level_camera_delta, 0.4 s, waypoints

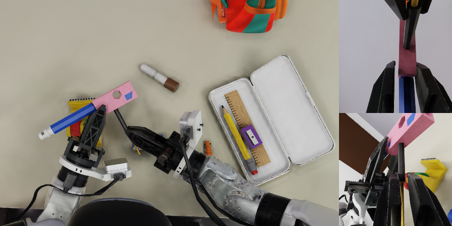R -65 809 199, -86 -8 50, 28 75 60, 7. L -115 787 235, 40 -31 86, -18 89 41, 17. Camera 913, 0 96 28, 100 0 0

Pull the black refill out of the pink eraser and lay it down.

R509510483500499500493 L499500500500499500483
